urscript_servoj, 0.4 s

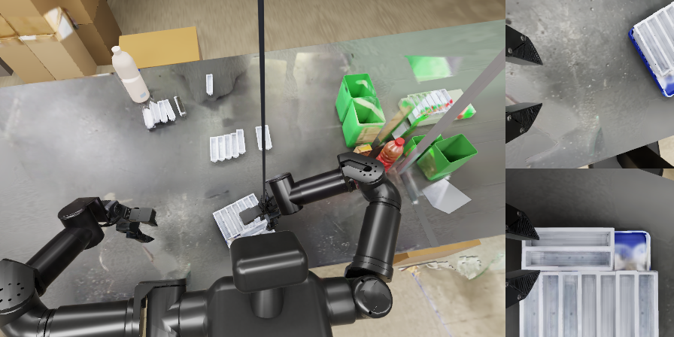R joints 84 -153 -62 -117 -43 52 32, 330 -44 84, -5 10 -99, 92 40 -1, 36. L joints -10 105 -33 -113 20 -2 -58, 310 400 173, -4 -26 -97, -98 18 0, 47. Camera -26 19 1268, 46 -2 -89, -9 -100 -2
servoj([1.4582, -2.6738, -1.0827, -2.0476, -0.7421, 0.9054, 0.5656]) # right
rq_move(165) # right
servoj([-0.1737, 1.8274, -0.5732, -1.9751, 0.3566, -0.0336, -1.0041]) # left
rq_move(139) # left

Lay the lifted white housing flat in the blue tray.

servoj([1.2677, -2.3008, -0.9540, -2.2427, -0.6417, 0.7766, 0.6659]) # right
rq_move(111) # right
rq_move(142) # left
